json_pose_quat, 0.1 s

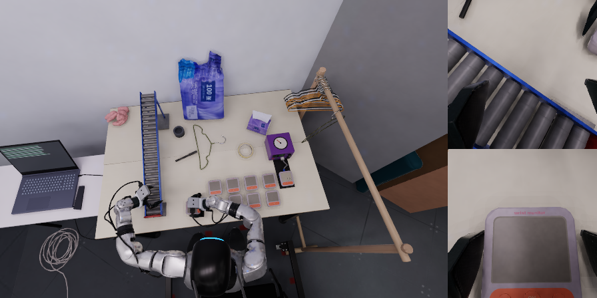R 248 149 20, -4 76 -65, 100 5 0, 83. L 288 312 104, 48 -59 -65, -77 -64 1, 82. Camera 57 -45 1145, 42 3 -91, 4 -100 -2
{"right": {"position": [0.248, 0.149, 0.020], "rotation": [0.302, -0.624, -0.660, -0.289], "gripper": 0.083}, "left": {"position": [0.288, 0.312, 0.104], "rotation": [0.182, 0.822, -0.386, 0.378], "gripper": 0.082}}

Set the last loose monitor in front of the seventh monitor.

{"right": {"position": [0.245, 0.149, 0.016], "rotation": [0.306, -0.623, -0.661, -0.285], "gripper": 0.057}, "left": {"gripper": 0.083}}
